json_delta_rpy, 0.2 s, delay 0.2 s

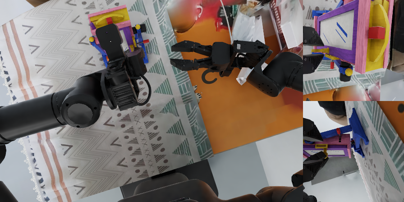R 389 -178 142, 38 92 -14, -87 40 29, 41. L 432 -49 163, 42 -12 -90, -4 -99 11, 18. Camera 271 -55 808, -1 -1 -100, -31 -95 1

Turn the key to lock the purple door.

{"right": {"grip": 0.39}, "left": {"position": {"x": -10.8, "y": 3.3, "z": 22.6}, "rotation": {"roll": 0.0, "pitch": -0.1, "yaw": 0.0}, "grip": 0.17}}
